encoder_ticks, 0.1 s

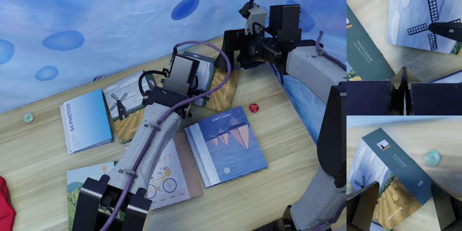R joints -18 115 74 -11 -31 -2, 466 -291 59, 66 33 -67, 6 -92 -39, 83. L joints -41 132 103 -34 -5 -10, 397 -104 29, 40 -23 -89, -50 -87 0, 0. Camera 149 -2 762, 30 -11 -95, -38 -93 -1
1842,3354,2886,1925,1692,2029,83,1581,3548,3219,1660,1986,1933,0

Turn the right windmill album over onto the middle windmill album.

1838,3362,2886,1948,1660,2037,82,1574,3553,3238,1684,1978,1930,0
